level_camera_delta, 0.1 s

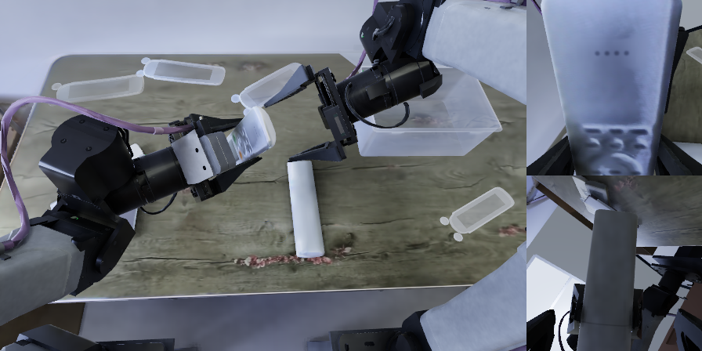R 42 357 265, -86 49 -15, 43 52 -74, 80. L -16 350 238, 87 9 48, 40 44 -80, 50. Camera 557, 3 88 47, 100 -3 0

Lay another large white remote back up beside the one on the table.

R496486498494502507501 L508482496512504495486
